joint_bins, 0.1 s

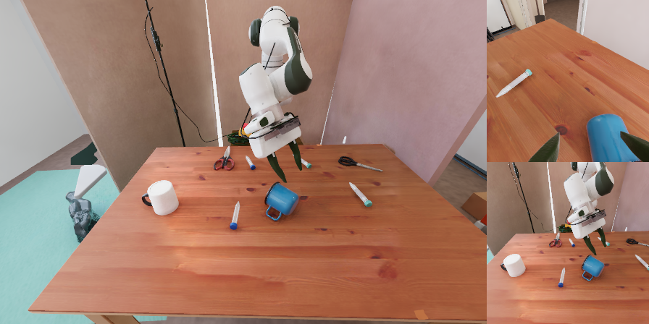R joints 1 2 -10 -122 41 141 -34, 634 -24 121, 39 36 -85, 68 -73 0, 84. Camera 1112 -184 490, -83 1 -55, 3 100 -4

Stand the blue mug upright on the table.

126 130 127 131 129 125 125 255
